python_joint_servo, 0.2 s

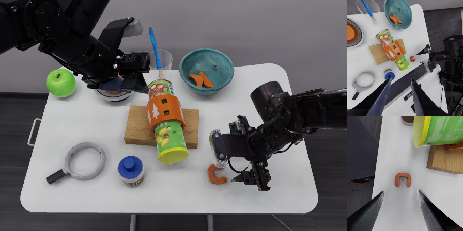R joints 18 97 42 -28 -25 -79, 234 -154 66, -5 45 -89, 99 13 1, 71. L joints -31 95 85 -55 20 -16, 313 52 252, 11 -51 -85, -35 -82 44, 39. Camera -33 -27 708, 53 1 -85, 0 -100 -1
right.servo_j([0.315, 1.691, 0.731, -0.481, -0.438, -1.381])
right.gripper.move(0.071)
left.servo_j([-0.540, 1.666, 1.481, -0.957, 0.348, -0.272])
left.gripper.move(0.039)

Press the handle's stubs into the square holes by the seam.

right.servo_j([0.285, 1.691, 0.718, -0.474, -0.451, -1.365])
right.gripper.move(0.070)
left.servo_j([-0.550, 1.633, 1.460, -0.943, 0.321, -0.397])
left.gripper.move(0.040)
